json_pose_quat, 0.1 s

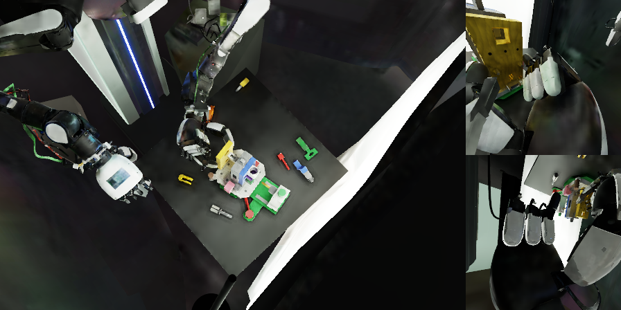R 333 -268 177, 8 69 -72, -98 20 8, 54, tips 35 114 71, 39 35 78, 22 74 5, 36 74 -9, 47 74 -25. L 438 -65 111, 95 15 -26, 15 -99 -1, 58, tips 43 -114 77, 41 -29 81, 28 -73 16, 41 -70 3, 56 -67 -11. Camera 691 -271 1244, -19 19 -96, 70 71 0
{"right": {"position": [0.333, -0.268, 0.177], "rotation": [0.265, -0.575, 0.727, 0.266], "gripper": 0.054, "thumb": [0.035, 0.114, 0.071], "index": [0.039, 0.035, 0.078], "middle": [0.022, 0.074, 0.005], "ring": [0.036, 0.074, -0.009], "little": [0.047, 0.074, -0.025]}, "left": {"position": [0.438, -0.065, 0.111], "rotation": [0.051, -0.791, -0.058, -0.608], "gripper": 0.058, "thumb": [0.043, -0.114, 0.077], "index": [0.041, -0.029, 0.081], "middle": [0.028, -0.073, 0.016], "ring": [0.041, -0.070, 0.003], "little": [0.056, -0.067, -0.011]}}

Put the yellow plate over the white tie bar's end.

{"right": {"rotation": [0.265, -0.576, 0.726, 0.266], "gripper": 0.060, "index": [0.039, 0.036, 0.078]}, "left": {"position": [0.441, -0.064, 0.110], "rotation": [0.053, -0.790, -0.056, -0.608], "gripper": 0.014}}
